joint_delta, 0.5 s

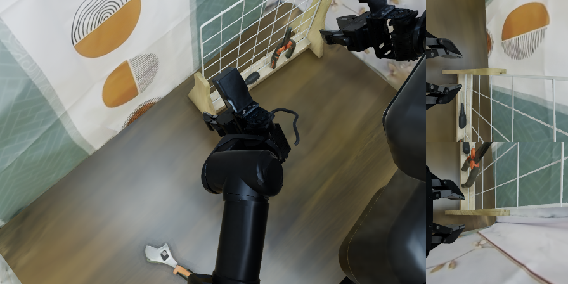R joints 43 -22 -24 -131 -44 46 -17, 297 -412 126, 68 -17 -71, -24 -97 0, 49. L joints -13 13 -54 -106 58 41 62, 384 -67 129, 69 -17 -71, -24 -97 0, 49. Camera 178 213 944, 20 -25 -95, -78 -62 0

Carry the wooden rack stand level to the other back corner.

R449490533563517486506488 L458494464576500448466488
